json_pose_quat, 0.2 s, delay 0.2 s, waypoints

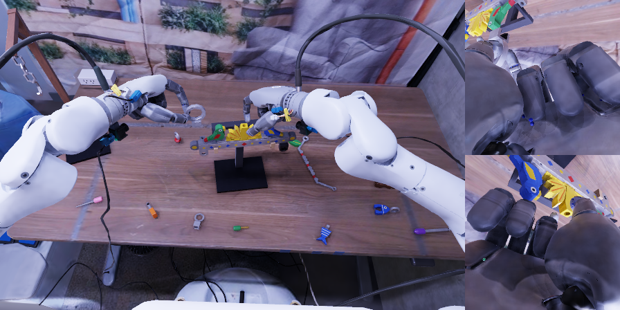R 530 -2 309, 1 27 -96, -99 -13 -5, 29, tips -50 -145 239, -46 -180 239, -19 -135 143, 4 -133 146, 21 -137 140. L 494 139 379, 6 -47 -88, 97 23 -6, 5, tips -74 159 212, -75 173 214, -35 141 113, -14 141 110, 7 145 107. Camera 30 10 881, 58 4 -81, 6 -100 0
{"right": {"position": [0.530, -0.002, 0.309], "rotation": [0.105, -0.747, 0.651, 0.085], "gripper": 0.029, "thumb": [-0.050, -0.145, 0.239], "index": [-0.046, -0.180, 0.239], "middle": [-0.019, -0.135, 0.143], "ring": [0.004, -0.133, 0.146], "little": [0.021, -0.137, 0.140]}, "left": {"position": [0.494, 0.139, 0.379], "rotation": [0.173, 0.597, 0.764, -0.174], "gripper": 0.005, "thumb": [-0.074, 0.159, 0.212], "index": [-0.075, 0.173, 0.214], "middle": [-0.035, 0.141, 0.113], "ring": [-0.014, 0.141, 0.110], "little": [0.007, 0.145, 0.107]}}

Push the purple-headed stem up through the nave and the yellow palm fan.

{"right": {"position": [0.528, -0.055, 0.334], "rotation": [0.112, -0.749, 0.649, 0.079], "gripper": 0.031, "index": [-0.046, -0.180, 0.238]}, "left": {"rotation": [0.177, 0.597, 0.763, -0.175], "gripper": 0.000}}
